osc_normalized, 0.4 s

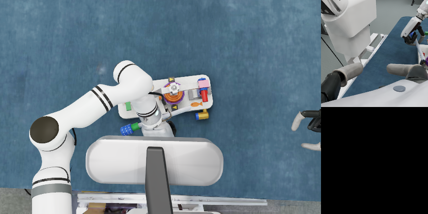R 257 -305 288, -42 85 -31, 90 43 -6, 35, tips -2 91 128, -16 122 152, -14 79 81, -30 80 71, -46 83 61. L 316 61 100, 49 21 -85, -81 -25 -53, 12, tips -2 94 118, 21 109 144, 18 80 82, 34 81 71, 54 79 71. Camera 199 41 1120, 15 0 -99, 1 -100 0

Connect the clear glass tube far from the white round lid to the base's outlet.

[0.000, 0.000, 0.000, 0.000, 0.000, 0.000, 0.17, 0.000, 0.000, 0.000, 0.000, 0.000, 0.000, 0.000, 0.000, 0.000, 0.000, 0.000, 0.000, 0.000, 0.000, 0.000, -0.006, -0.031, -0.241, -0.036, -0.027, -0.133, 1.00, 0.000, 0.000, 0.000, 0.000, 0.000, 0.000, 0.000, 0.000, 0.000, 0.000, 0.000, 0.000, 0.000, 0.000, 0.000]
